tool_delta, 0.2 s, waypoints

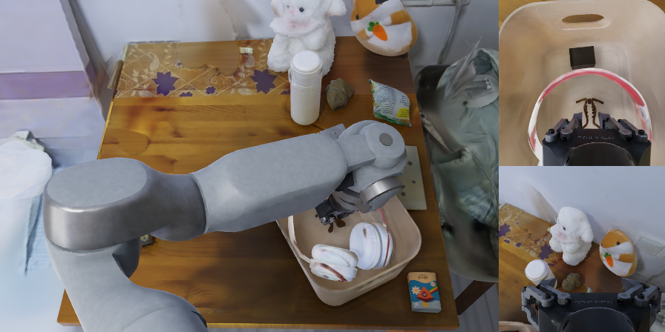R 221 546 695, -25 83 51, 90 1 44, 102. L 95 832 404, -7 98 19, 93 0 37, 27. Camera 878, -7 84 54, 100 8 0

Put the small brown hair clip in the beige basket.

L500498514500500500473
